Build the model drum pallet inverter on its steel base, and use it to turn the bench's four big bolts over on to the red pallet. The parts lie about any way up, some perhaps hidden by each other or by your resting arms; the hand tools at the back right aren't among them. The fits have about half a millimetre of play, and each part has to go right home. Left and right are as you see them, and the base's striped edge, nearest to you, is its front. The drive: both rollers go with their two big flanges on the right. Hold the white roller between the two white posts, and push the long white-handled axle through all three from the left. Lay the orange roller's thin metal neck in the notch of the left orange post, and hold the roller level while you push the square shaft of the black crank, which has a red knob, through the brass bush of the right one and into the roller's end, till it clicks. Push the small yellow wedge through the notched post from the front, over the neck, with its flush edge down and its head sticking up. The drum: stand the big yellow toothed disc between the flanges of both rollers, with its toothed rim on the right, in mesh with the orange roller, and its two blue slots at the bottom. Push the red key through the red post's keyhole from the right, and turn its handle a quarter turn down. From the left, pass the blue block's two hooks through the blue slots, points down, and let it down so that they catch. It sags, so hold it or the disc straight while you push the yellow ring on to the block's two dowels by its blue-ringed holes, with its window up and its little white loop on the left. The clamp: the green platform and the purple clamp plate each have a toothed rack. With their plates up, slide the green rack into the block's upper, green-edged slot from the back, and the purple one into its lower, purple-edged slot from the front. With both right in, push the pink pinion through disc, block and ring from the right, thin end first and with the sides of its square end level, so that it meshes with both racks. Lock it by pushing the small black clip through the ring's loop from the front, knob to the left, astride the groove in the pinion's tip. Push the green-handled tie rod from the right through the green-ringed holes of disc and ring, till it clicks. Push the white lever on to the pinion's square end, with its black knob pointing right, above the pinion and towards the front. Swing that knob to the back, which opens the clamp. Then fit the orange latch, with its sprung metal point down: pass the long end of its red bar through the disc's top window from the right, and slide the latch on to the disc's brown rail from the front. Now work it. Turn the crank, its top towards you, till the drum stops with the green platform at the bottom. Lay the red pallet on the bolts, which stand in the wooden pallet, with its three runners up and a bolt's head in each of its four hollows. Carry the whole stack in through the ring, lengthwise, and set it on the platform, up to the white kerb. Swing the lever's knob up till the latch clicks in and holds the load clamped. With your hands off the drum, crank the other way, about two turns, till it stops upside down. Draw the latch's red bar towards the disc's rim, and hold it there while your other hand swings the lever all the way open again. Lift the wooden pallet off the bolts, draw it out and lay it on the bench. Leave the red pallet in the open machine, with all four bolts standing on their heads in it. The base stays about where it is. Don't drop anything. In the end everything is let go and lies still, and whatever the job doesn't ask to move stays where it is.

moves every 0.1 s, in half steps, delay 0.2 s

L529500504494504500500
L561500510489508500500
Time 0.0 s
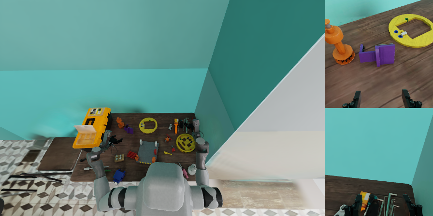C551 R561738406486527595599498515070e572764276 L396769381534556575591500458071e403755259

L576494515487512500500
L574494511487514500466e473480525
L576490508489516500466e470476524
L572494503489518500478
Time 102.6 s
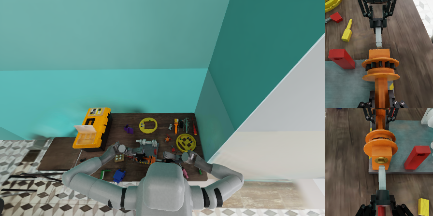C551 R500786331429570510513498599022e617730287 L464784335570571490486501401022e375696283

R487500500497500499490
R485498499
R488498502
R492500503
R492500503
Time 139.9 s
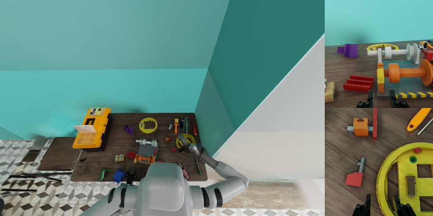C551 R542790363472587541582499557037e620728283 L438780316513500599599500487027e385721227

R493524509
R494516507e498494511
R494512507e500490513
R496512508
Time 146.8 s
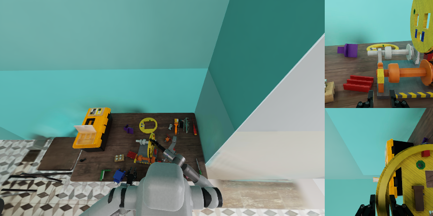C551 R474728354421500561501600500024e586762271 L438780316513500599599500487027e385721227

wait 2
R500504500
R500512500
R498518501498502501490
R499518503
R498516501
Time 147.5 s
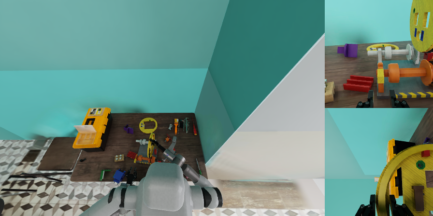C551 R474729354421499561500600501024e586762270 L438780316513500599599500487027e385721227

R500516500
R500518500
R500518500
R500514500
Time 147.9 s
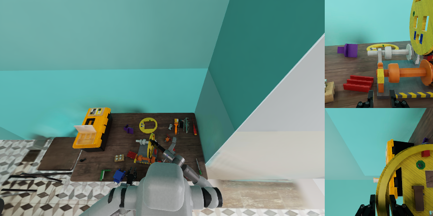C551 R474731354421499562499600500024e586762269 L438780316513500599599500487027e385721227

R500514500
R500512500
R500512500
R500512500
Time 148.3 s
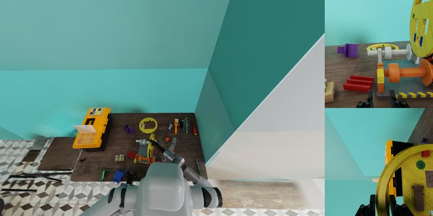C551 R474732354421499562499600500024e586762268 L438780316513500599599500487027e385721227

R500514500
R500514500
R499514498
R499512498
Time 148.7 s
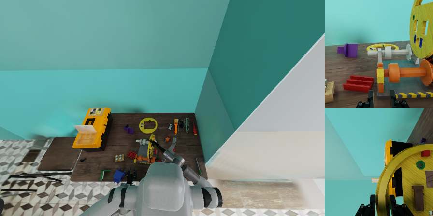C551 R474733354421499562499600500024e586762268 L438780316513500599599500487027e385721227

R498512501
R498512501
R500512500
R499512498
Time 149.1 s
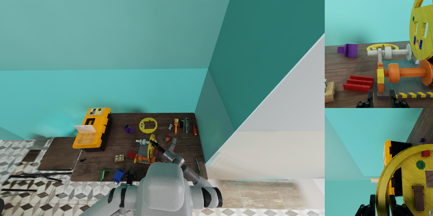C551 R474734354421499562499600500024e587762267 L438780316513500599599500487027e385721227

R499514498
R499516498
R497518499
R497520499
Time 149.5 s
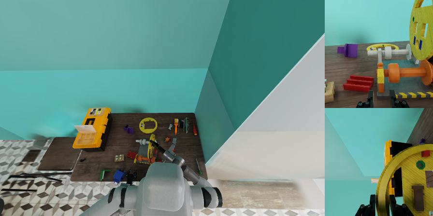C551 R475734354422498562499600501024e587762267 L438780316513500599599500487027e385721227

R497520499
R497520497
R499520496
R500516500
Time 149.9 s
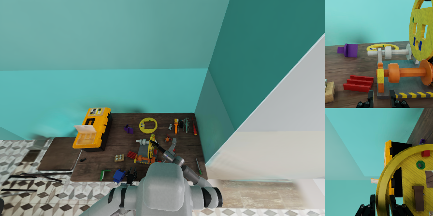C551 R474736354421499562499600501024e587762267 L438780316513500599599500487027e385721227

R500518500
R500520500
R500520500
R500500500500500500490
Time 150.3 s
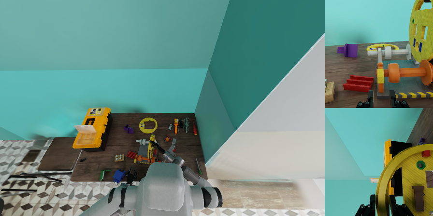C551 R474736354421498562498600501024e587761266 L438780316513500599599500487027e385721227

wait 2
R500504500
R500506500
R500508500
R500510500499500498490
R500510500
R500510500
R500510500
R500510500
R500510500
R500510500
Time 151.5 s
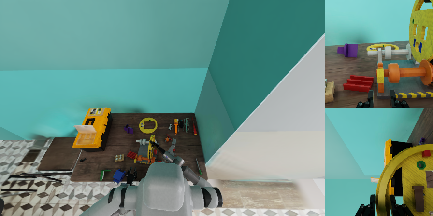C551 R474736354421497561498600502024e587761266 L438780316513500599599500487027e385721227

R500508500
R500508500
R500508500
R500508500
R500508500
R500506500
R500502500
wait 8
R500504500500500500516
R500504500500500500516
R500504500500500500513
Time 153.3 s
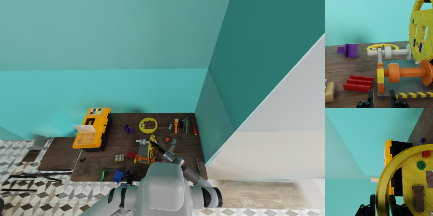C551 R474736354421497561498600502025e587761266 L438780316513500599599500487027e385721227

R500494500
R500494500
R499494498
R499494498
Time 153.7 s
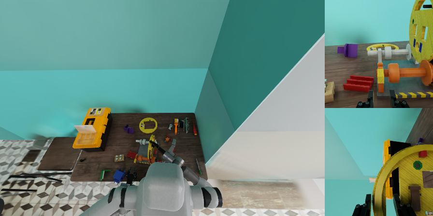C551 R474738354421498562499600501038e588761266 L438780316513500599599500487027e385721227

R509492512
R520492525
R536492546
R544492556
R547510536507500485500
R544526509510496471500
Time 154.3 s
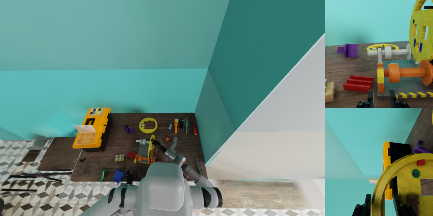C551 R480738360421498561498600500038e591759268 L438780316513500599599500487027e385721227

R541532496513494465510
R538528494514494467510
R538530494514494467506e538476499
R538530494514494467500e533476498
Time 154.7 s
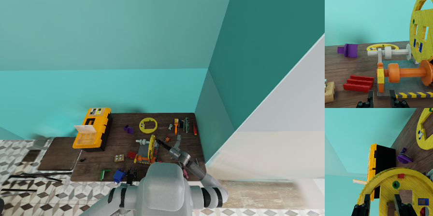C551 R488747361420513558522597508047e600754270 L438780316513500599599500487027e385721227

R538530494512494468500
R538532493511494466500
R538530494513494465500
R535530491514492467500
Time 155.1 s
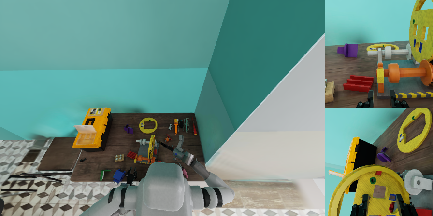C551 R496756360423529557545588516048e607749270 L438780316513500599599500487027e385721227

R534534489512492468500
R535534491511494466500
R535532491511494466500
R533532490512492468500
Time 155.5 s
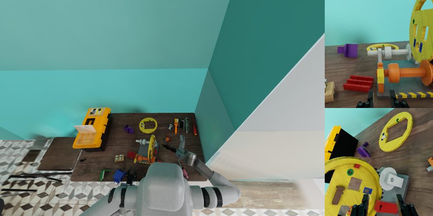C551 R505765358430543556565572525048e613743270 L438780316513500599599500487027e385721227

R533534490512492468500
R533534490511492466500
R533534490511492466500
R533532490512492468500
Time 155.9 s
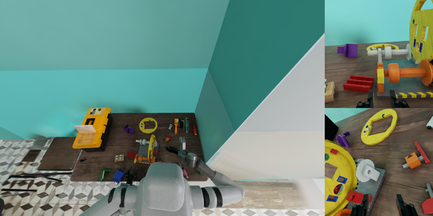C551 R513773357440556557579551533048e617739271 L438780316513500599599500487027e385721227

R533534490510492469500
R533534490509492467500e500498496
R529530492510494469500e499502496
R520526491509494478500
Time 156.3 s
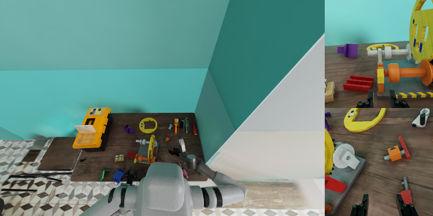C551 R521782355453565559588527540048e618736271 L438780316513500599599500487027e385721227

R514520491506494483500
R506510493503496490500
R505508496501498491500
R508508499503498490500
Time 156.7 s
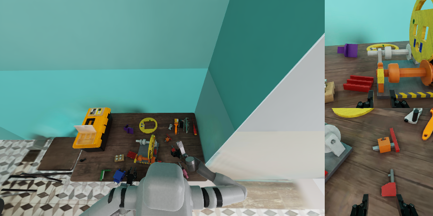C551 R525787354460569561589513544048e619736271 L438780316513500599599500487027e385721227

R506506500505498492500
R506506498504498492500
R505508496501498491500
R506508498503496490500
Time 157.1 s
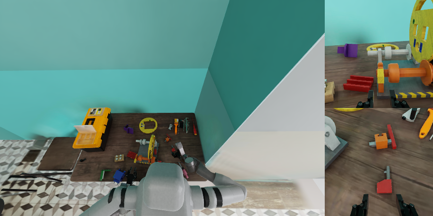C551 R528789354465570562589505545048e619736271 L438780316513500599599500487027e385721227

R504504499504496492500
hold
hold
R497496503
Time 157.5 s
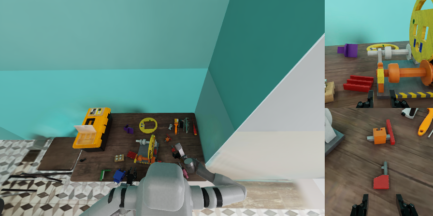C551 R529791353468571562589500546048e618736271 L438780316513500599599500487027e385721227

R499496503
R498496501
R497496499
R496496500
R496496500
R496496500
R496496500
R496496500
R496498500
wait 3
R491508512500502500500
R487518522498504501500
R489520521
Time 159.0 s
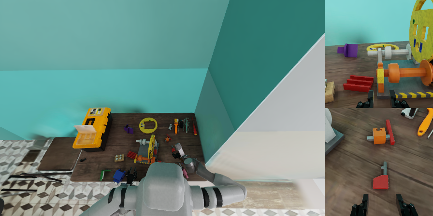C551 R528791354468571563589500546048e617737272 L438780316513500599599500487027e385721227

R492516518498504501500
R494514513
R495512510
R495512510
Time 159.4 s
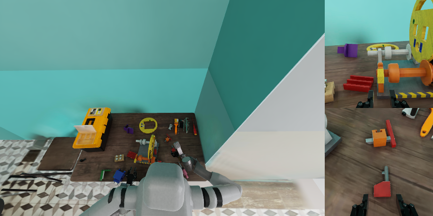C551 R526795357469572562590501544048e614741274 L438780316513500599599500487027e385721227

R496510512
R497510510
R497510510
R498508505500500500460
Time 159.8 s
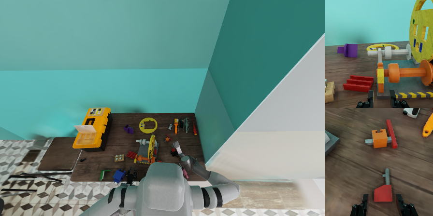C551 R526797359469572562590501544048e612743275 L438780316513500599599500487027e385721227

R500504504500502500460
R501500502500502500465
R501500502500500500470
R503500501500500500470
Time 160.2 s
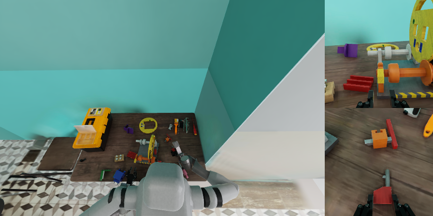C551 R525798360470572562590500543032e612743275 L438780316513500599599500487027e385721227

R503500501500500500470
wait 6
R498470494500500513490
R493440488503498525490
R494442483505496530490
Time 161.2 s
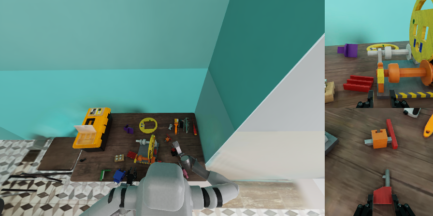C551 R525796359467571562590504544032e614741274 L438780316513500599599500487027e385721227

R492462479505496532490
R496478478507494531490
R493482475509492531490
R492488473512490526490
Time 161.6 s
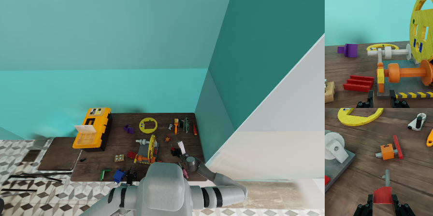C551 R522785356448557564584523548032e620734269 L438780316513500599599500487027e385721227

R490492474513486523490
R486498473514478514490
R485504476517474505490
R483502483515472494490
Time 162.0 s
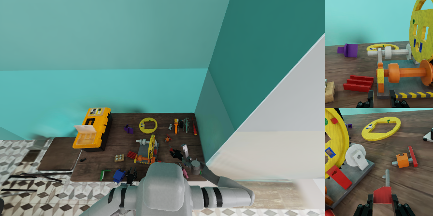C551 R519782351432540561573531561032e624729265 L438780316513500599599500487027e385721227

R483504487512472487490
R483498494511472483490
R483500495508472482490
R482498498508472482490
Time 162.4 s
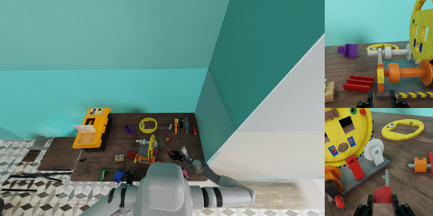C551 R515782348423540549560520577032e624728267 L438780316513500599599500487027e385721227

R481498501508474480490
R481496501506474481490
R479492501506472481490
R481492505505472479490
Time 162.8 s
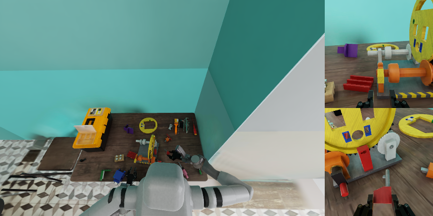C551 R511783346421550535545509589032e623729272 L438780316513500599599500487027e385721227

R479490506503474480490
R475490507503474480490e474520550
R472488506503472480490
R472484506501480485490
